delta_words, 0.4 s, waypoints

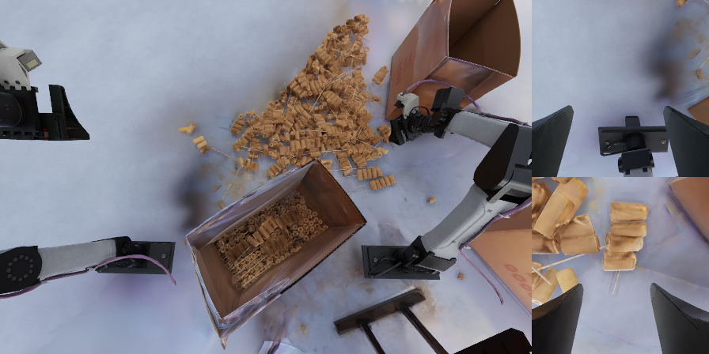R 511 756 398, -19 87 45, 86 -7 51, 65. L -447 418 227, 3 89 46, 100 -1 -4, 87. Camera 830, -1 96 28, 100 1 0

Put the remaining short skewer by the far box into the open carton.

R right 4 down 18 away 4 tipnear 2 tipright 1 open 1 L right 0 open 1
